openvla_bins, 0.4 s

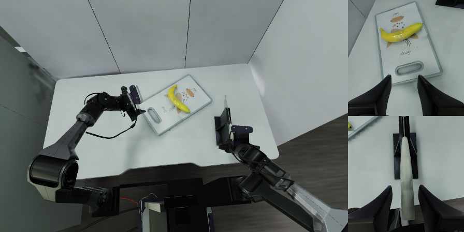R 252 117 766, 3 -6 100, 100 3 -3, 40. L -149 -43 806, 49 -2 87, 37 91 -18, 42. Camera 895, -1 -40 -92

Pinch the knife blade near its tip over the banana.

128 125 115 127 128 129 121 128 128 128 128 128 128 107
